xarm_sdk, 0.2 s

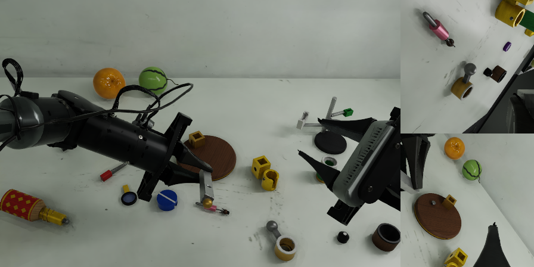R 331 -134 227, 80 56 -23, 55 -53 64, 43. L 380 17 114, 6 -83 -55, 47 -47 75, 14. Camera 18 28 527, 74 -2 -67, -1 -100 1
right.set_servo_cartesian([331.3, -133.7, 227.2, 109.6, -46.9, 110.2])
right.set_gripper_position(369)
left.set_servo_cartesian([380.1, 16.9, 113.5, 126.5, 21.5, 19.0])
left.set_gripper_position(120)

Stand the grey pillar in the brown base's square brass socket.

right.set_servo_cartesian([337.3, -97.4, 223.9, 107.1, -44.0, 120.0])
right.set_gripper_position(366)
left.set_servo_cartesian([405.5, 22.5, 144.1, 122.7, 24.6, 25.2])
left.set_gripper_position(0)
